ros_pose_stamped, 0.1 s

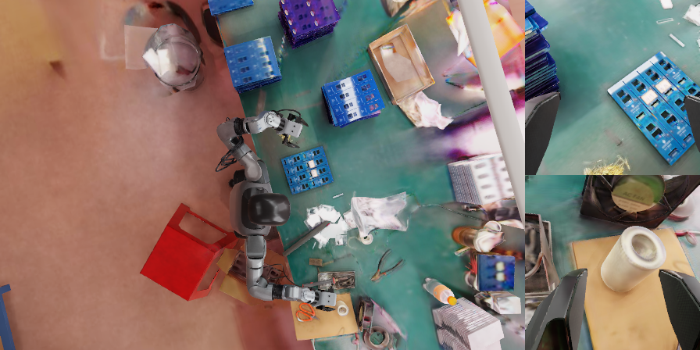R 322 -379 93, 78 -27 -56, -11 -95 31, 46. L 152 283 238, 75 -28 -59, -35 -94 1, 82. Camera 84 116 2019, -4 1 -100, 100 5 -4
right_pose: {position: {x: 0.3219, y: -0.3785, z: 0.0931}, orientation: {x: 0.884, y: 0.018, z: 0.438, w: 0.164}}
right_gripper: {position: 0.0464}
left_pose: {position: {x: 0.1521, y: 0.2835, z: 0.2376}, orientation: {x: 0.879, y: -0.154, z: 0.444, w: 0.084}}
left_gripper: {position: 0.0818}

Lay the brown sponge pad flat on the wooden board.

right_pose: {position: {x: 0.3139, y: -0.3136, z: 0.0861}, orientation: {x: 0.877, y: 0.023, z: 0.468, w: 0.105}}
right_gripper: {position: 0.0461}
left_pose: {position: {x: 0.1521, y: 0.2834, z: 0.2376}, orientation: {x: 0.879, y: -0.155, z: 0.443, w: 0.084}}
